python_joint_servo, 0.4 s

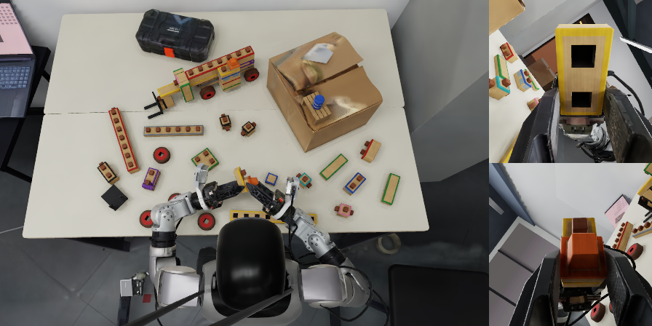R joints -3 -33 26 -26 86 8 21, 250 -8 162, 58 76 29, 54 -10 -84, 31. L joints -19 22 6 -9 -76 64 -41, 246 18 157, 24 -94 26, -55 9 83, 31. Camera 14 3 1034, 32 0 -95, -2 -100 -1
right.servo_j([-0.055, -0.579, 0.454, -0.460, 1.506, 0.146, 0.360])
right.gripper.move(0.031)
left.servo_j([-0.325, 0.381, 0.103, -0.161, -1.333, 1.112, -0.712])
left.gripper.move(0.031)

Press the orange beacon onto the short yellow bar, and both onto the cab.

right.servo_j([-0.062, -0.584, 0.460, -0.452, 1.505, 0.144, 0.372])
right.gripper.move(0.000)
left.servo_j([-0.324, 0.384, 0.105, -0.161, -1.331, 1.108, -0.703])
left.gripper.move(0.047)
